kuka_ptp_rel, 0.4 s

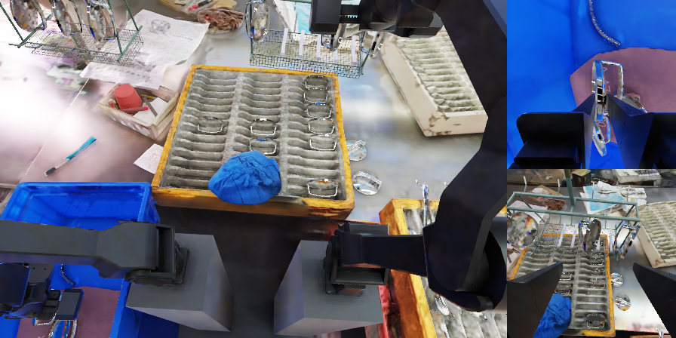R joints 1 71 75 -45 1 1, 355 -157 478, 75 -1 -66, 0 -100 1, 86. L joints 103 137 44 24 4 99, -70 498 21, -2 36 -93, 6 -93 -36, 11. Camera -118 -1 737, 54 3 -84, 6 -100 1

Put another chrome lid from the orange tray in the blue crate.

L: PTP_REL {A1 -0.26, A2 0.74, A3 0.34, A4 0.33, A5 -0.04, A6 -0.03}
L: GRIP(4.1)
